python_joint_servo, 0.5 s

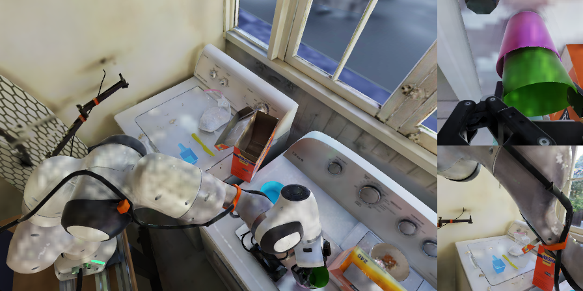R joints -19 36 -10 -93 -34 146 76, 657 -415 118, 13 -53 -84, 97 23 0, 73. Camera 350 -367 923, 24 53 -81, 91 -41 0
arm.servo_j([-0.337, 0.626, -0.177, -1.624, -0.601, 2.552, 1.335])
arm.gripper.move(0.073)

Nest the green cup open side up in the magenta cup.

arm.servo_j([-0.331, 0.631, -0.186, -1.647, -0.607, 2.576, 1.351])
arm.gripper.move(0.033)
